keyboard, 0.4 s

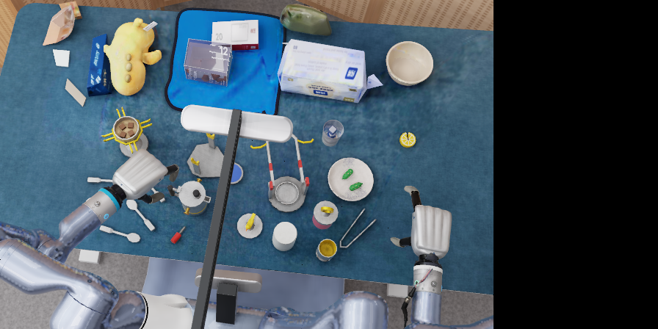R 349 1337 338, -51 72 47, 24 -41 88, 106, tips -21 66 139, -26 164 136, -27 82 75, -44 82 67, -61 88 57. L -184 1339 405, 65 71 -27, 58 -24 78, 33, tips 33 92 116, 58 127 135, 54 83 87, 90 89 99, 80 91 59. Camera 1505, 0 95 32, 100 0 0

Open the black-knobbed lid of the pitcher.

R> x1 L> d31 f5 e6 j3 x2
